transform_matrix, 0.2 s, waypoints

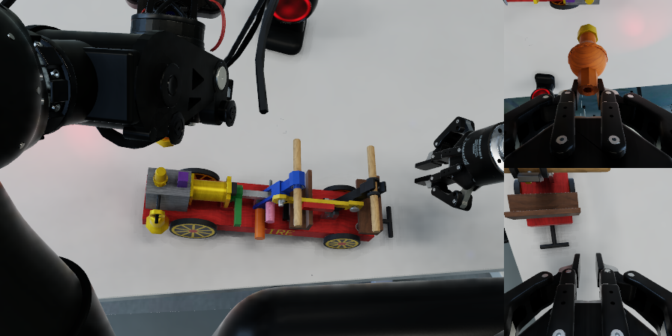R 332 -223 130, 22 24 -95, 96 -20 18, 21. L 377 165 286, 48 -5 -87, 12 99 1, 24. Camera 3 197 883, 41 -18 -89, -9 -98 16
right matrix: 0.146 0.964 0.221 0.332 0.951 -0.198 0.239 -0.223 0.274 0.175 -0.946 0.130; gripper: 0.021
left matrix: -0.867 0.122 0.482 0.377 0.110 0.992 -0.054 0.165 -0.485 0.006 -0.874 0.286; gripper: 0.024

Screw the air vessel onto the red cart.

right matrix: 0.117 0.990 0.079 0.305 0.957 -0.134 0.257 -0.204 0.265 0.046 -0.963 0.107; gripper: 0.022
left matrix: -0.863 0.146 0.484 0.346 0.131 0.989 -0.064 0.171 -0.489 0.008 -0.872 0.273; gripper: 0.000
